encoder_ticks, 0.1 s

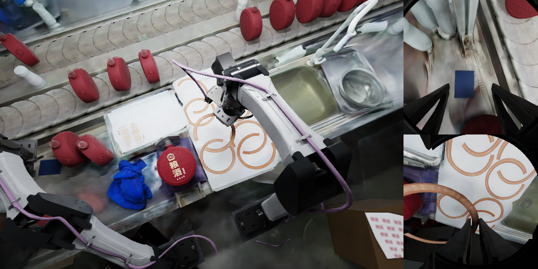R joints 0 104 89 -75 0 -23, 338 -180 170, 0 -1 -100, 38 -92 1, 13. L joints 31 148 137 -52 -16 -40, 491 529 96, 22 46 -86, 95 -28 9, 73. Camera 151 -3 764, 27 -11 -96, -39 -92 0
2046,3231,3062,1198,2050,1790,13,2399,3737,3605,1453,1863,1591,73

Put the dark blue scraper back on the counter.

2046,3231,3062,1198,2050,1790,10,2404,3793,3640,1419,1864,1595,74
